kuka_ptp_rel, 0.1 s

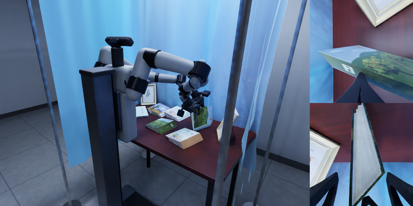R joints -61 69 -81 -123 -72 -4 -62, 425 -229 135, 52 -28 -81, 31 94 -13, 64. L joints -55 -11 -64 -68 3 45 -34, 508 -243 158, 31 -48 -82, -93 3 -37, 0. Camera -636 -760 626, 72 60 -34, 64 -77 0

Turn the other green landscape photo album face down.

R: PTP_REL {A1 0.28, A2 -0.41, A3 0.15, A4 0.24, A5 -0.15, A6 0.15, A7 -0.31}
R: GRIP(22.9)
L: PTP_REL {A1 0.01, A2 -0.44, A3 0.02, A4 0.26, A5 -0.04, A6 0.13, A7 0.03}
